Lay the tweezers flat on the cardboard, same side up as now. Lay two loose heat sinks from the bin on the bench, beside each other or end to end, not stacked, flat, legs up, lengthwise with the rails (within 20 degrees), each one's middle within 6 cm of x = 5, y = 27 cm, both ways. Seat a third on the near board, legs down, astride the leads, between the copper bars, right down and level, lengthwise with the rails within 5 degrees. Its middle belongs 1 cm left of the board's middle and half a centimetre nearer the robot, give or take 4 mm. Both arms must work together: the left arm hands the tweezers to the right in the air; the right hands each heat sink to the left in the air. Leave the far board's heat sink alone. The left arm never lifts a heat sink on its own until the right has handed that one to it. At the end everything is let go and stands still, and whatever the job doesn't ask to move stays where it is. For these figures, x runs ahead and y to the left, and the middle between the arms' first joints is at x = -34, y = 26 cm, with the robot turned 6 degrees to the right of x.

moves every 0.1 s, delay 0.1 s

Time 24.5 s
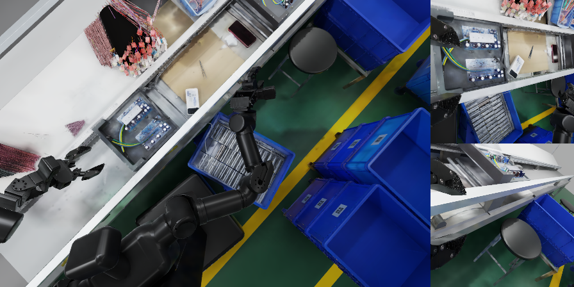C585 R554766361545554572536563431036e533723230 L387707261546577544565504424041e337637155

R495647426481481489500e492539454
R490595449487488495500e493524473
R472601438486485499500e489524471
R442628412483475501500e482531461
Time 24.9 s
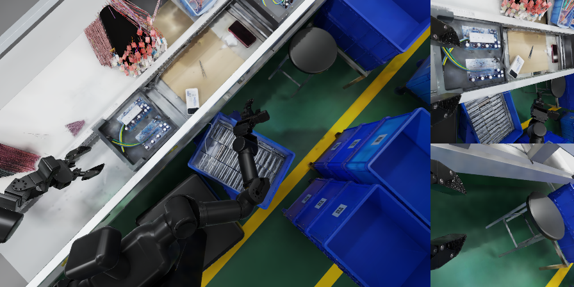C585 R553812338537562570559543431036e531736215 L387707261546577544565504424041e337637155

R457608418482485504500e486523469
R443590418484484506500e484520473
R414594403485477510500e478523468
R436579412485486509500e483517474
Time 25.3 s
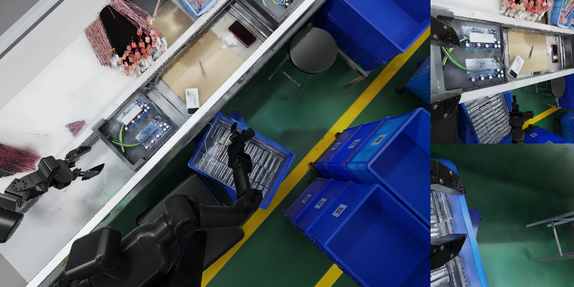C585 R530854304513577562576532443036e525745203 L387707261546577544565504424041e337637155

R442553427489488508500e485512481
R434544432491485509500e484512482
R441542429489489509500e485510483
R478514474496496504500e494504494
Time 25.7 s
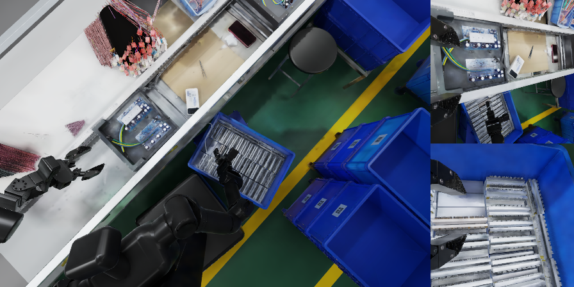C585 R503879271491588547582533453036e518751193 L387707261546577544565504424041e337637155

R496501499
hold
hold
hold
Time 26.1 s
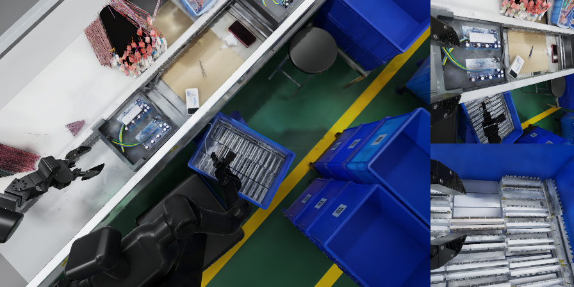C585 R500881267488588545582534454036e516752192 L387707261546577544565504424041e337637155

R500506501
R502511502
R503514502
R503513502
R502508502
